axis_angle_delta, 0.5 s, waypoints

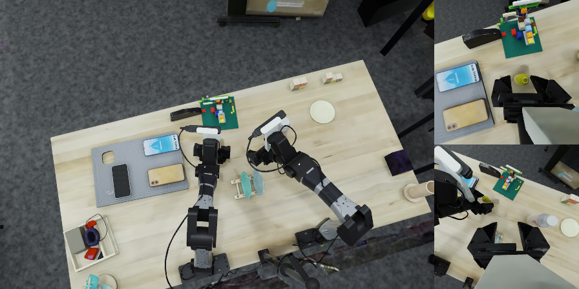R 392 -77 203, 59 26 -76, 40 -92 0, 68. L 473 84 60, 59 -22 -78, -34 -94 0, 68. Camera 58 174 1469, 28 -7 -96, -26 -97 0

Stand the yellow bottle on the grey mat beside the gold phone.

right position: 0.0 0.0 -0.1; rotation: -0.60 -0.03 -0.80 0.3; gripper: 6.8
left position: -0.1 -0.1 -0.1; rotation: 0.87 -0.49 0.01 0.5; gripper: 2.8
